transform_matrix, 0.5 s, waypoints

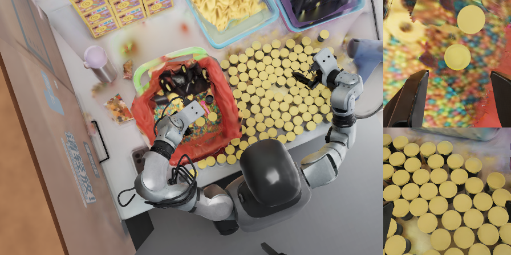R 303 -270 170, 70 34 -62, 38 -92 -8, 82. L 263 134 113, 10 -32 -94, -95 -31 1, 45. Camera 84 178 1325, 13 -5 -99, -34 -94 0
right matrix: 0.598 0.381 0.705 0.303 0.180 -0.921 0.345 -0.270 0.781 -0.079 -0.620 0.170; gripper: 0.082
left matrix: 0.292 -0.952 0.097 0.263 -0.896 -0.307 -0.321 0.134 0.335 0.007 -0.942 0.113; gripper: 0.045

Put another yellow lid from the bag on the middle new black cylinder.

right matrix: 0.598 0.381 0.705 0.304 0.180 -0.921 0.345 -0.270 0.781 -0.079 -0.619 0.170
left matrix: 0.287 -0.953 0.098 0.262 -0.899 -0.303 -0.317 0.131 0.332 0.003 -0.943 0.044; gripper: 0.046
